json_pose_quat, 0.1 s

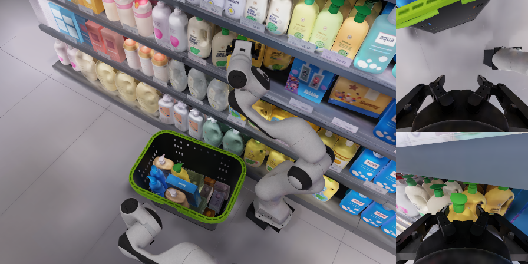R 412 -497 967, 46 -81 -37, -87 -49 0, 70. L 322 304 444, -5 2 -100, -100 3 5, 85. Camera -166 485 1991, 36 -42 -83, -76 -65 0
{"right": {"position": [0.412, -0.497, 0.967], "rotation": [0.282, 0.713, -0.417, 0.487], "gripper": 0.070}, "left": {"position": [0.322, 0.304, 0.444], "rotation": [0.011, 0.695, -0.719, -0.024], "gripper": 0.085}}

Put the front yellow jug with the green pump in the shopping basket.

{"right": {"position": [0.425, -0.503, 0.972], "rotation": [0.285, 0.712, -0.411, 0.492]}}
